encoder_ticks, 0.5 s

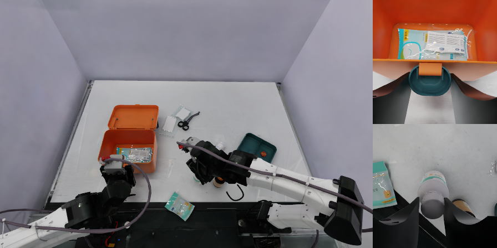R joints 59 73 54 -39 6 11, 164 -59 120, 38 40 -84, 72 -70 -1, 27. L joints -62 21 15 -31 -57 -34, 186 232 107, 94 0 -33, 1 -100 2, 49. Camera -96 9 839, 56 -2 -83, -2 -100 2
2722,2877,2664,1608,2121,2174,27,1338,2286,2214,1691,1404,1658,49

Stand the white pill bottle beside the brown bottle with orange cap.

2720,2891,2623,1643,2128,2183,39,1337,2290,2215,1684,1406,1666,5
